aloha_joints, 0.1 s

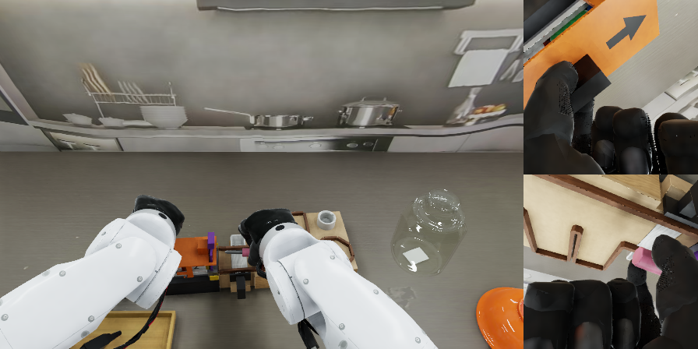R joints -71 -76 47 -91 -77 17 33, 497 7 97, 0 40 -92, -100 5 2, 12, tips -14 -136 174, -16 -165 171, -13 -137 112, 2 -131 102, 13 -132 90. L joints 63 -56 -39 -99 85 24 -55, 500 168 99, 1 -1 -100, 99 14 1, 13, tips 7 135 180, 2 165 177, 2 139 117, 13 138 107, 27 128 86. Camera 73 -8 682, 73 0 -68, 1 -100 1
[1.096, -0.978, -0.680, -1.722, 1.476, 0.423, -0.958, 0.14, 0.007, 0.135, 0.180, 0.002, 0.165, 0.177, 0.002, 0.139, 0.117, 0.013, 0.138, 0.107, 0.027, 0.128, 0.086, -1.240, -1.322, 0.826, -1.586, -1.352, 0.293, 0.576, 0.13, -0.014, -0.136, 0.174, -0.016, -0.165, 0.171, -0.013, -0.137, 0.112, 0.002, -0.131, 0.102, 0.013, -0.132, 0.090]

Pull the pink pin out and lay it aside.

[1.096, -0.978, -0.681, -1.722, 1.476, 0.422, -0.958, 0.00, 0.007, 0.136, 0.180, 0.002, 0.166, 0.177, 0.002, 0.139, 0.117, 0.013, 0.138, 0.107, 0.027, 0.128, 0.086, -1.313, -1.249, 0.814, -1.716, -1.383, 0.319, 0.607, 0.00, -0.014, -0.136, 0.174, -0.016, -0.166, 0.171, -0.013, -0.137, 0.112, 0.002, -0.131, 0.102, 0.013, -0.132, 0.090]
